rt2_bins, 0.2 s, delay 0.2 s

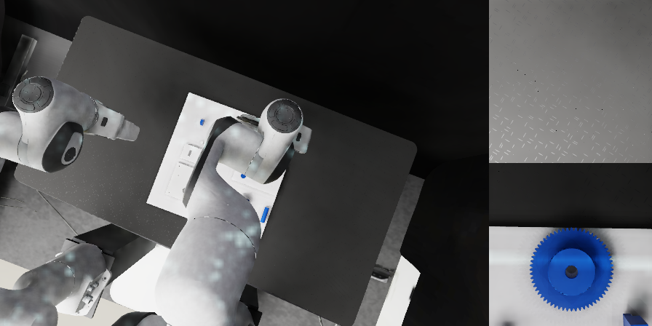R 580 -162 97, -1 0 -100, 1 -100 0, 58. L 449 268 142, -1 -1 -100, 0 -100 1, 28. Camera 448 -132 910, 4 2 -100, 35 -94 0

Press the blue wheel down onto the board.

0 128 128 128 128 128 128 66 128 128 128 128 128 128 158
